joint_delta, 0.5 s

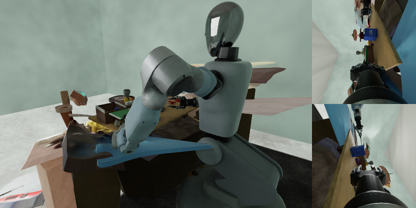R joints -147 -23 63 132 -15 -19 49, 375 -36 705, 67 74 3, 11 -13 99, 47. L joints 20 17 58 -111 29 -20 -53, 393 333 704, 79 -62 -4, -4 1 -100, 5. Camera -327 901 1052, 63 -72 -29, -75 -66 -1

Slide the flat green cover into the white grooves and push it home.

R500500500500500500500501 L491467487538506487497495
